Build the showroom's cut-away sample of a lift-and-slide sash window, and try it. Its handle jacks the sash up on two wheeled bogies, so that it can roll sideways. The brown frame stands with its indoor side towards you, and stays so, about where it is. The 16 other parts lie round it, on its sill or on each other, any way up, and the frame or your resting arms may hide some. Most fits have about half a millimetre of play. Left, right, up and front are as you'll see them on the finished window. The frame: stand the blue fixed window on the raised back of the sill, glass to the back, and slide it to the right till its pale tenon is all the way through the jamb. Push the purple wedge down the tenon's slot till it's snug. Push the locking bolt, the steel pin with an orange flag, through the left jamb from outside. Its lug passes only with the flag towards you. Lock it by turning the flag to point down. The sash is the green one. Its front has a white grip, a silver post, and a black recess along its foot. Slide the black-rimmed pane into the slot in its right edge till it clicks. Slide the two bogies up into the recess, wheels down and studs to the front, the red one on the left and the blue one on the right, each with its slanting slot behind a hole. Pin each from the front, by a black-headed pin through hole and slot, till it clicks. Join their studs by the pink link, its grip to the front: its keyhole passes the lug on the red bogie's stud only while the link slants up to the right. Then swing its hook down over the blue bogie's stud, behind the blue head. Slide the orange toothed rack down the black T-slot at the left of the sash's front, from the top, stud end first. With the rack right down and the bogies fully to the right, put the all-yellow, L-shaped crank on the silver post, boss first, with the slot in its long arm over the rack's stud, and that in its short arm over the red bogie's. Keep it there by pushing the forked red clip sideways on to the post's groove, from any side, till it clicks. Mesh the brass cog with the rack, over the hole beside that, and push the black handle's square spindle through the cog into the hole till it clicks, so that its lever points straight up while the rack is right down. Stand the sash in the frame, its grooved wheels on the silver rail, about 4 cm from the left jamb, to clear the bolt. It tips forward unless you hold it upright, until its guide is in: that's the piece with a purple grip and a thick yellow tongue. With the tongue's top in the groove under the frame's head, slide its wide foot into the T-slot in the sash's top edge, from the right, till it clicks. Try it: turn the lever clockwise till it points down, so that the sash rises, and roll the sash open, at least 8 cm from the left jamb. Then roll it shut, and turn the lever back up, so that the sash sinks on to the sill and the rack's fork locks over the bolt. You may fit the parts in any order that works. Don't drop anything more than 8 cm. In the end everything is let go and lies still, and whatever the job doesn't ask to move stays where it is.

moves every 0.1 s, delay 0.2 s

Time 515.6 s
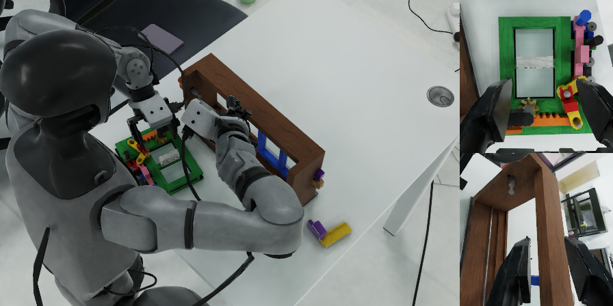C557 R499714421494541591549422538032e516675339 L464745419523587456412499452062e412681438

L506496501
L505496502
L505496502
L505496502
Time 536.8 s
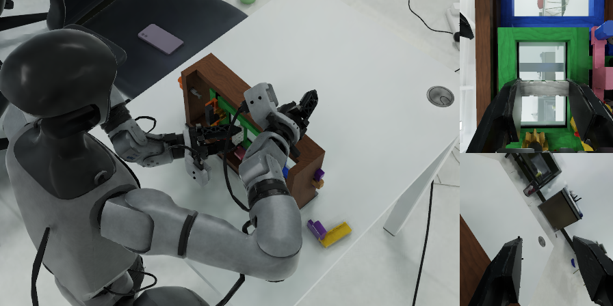C557 R537700413549523584564425483048e514678330 L506733417598498517502600501042e432707429

R560500450508541514500e499514497
R551506443506540515500e498514496
R542512439504538516500e497514494
R531516438503535517500e497513493
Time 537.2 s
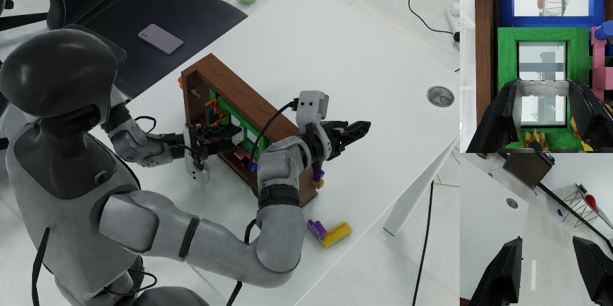C557 R558702397581527553556438445048e514683329 L506733417598498517502600501042e432707429

R522519440502531518500e496512493
R513520443502528518500e496511492
R506520448501524517500e495511492
R501517454501520515500e496509493
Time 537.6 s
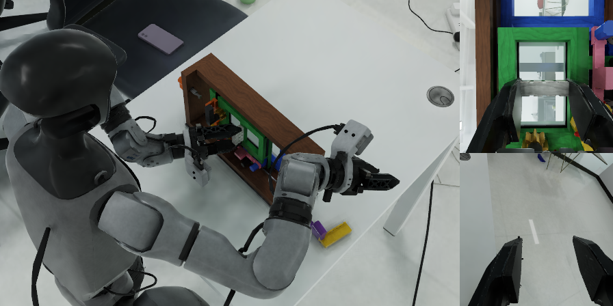C557 R568711374588545516540449424048e512688327 L506733417598498517502600501042e432707429

R498514462501516513500e496508493
R497511470501512511500e497506494
R496508479501509508500e498504496
R497504487501505505500e498502497
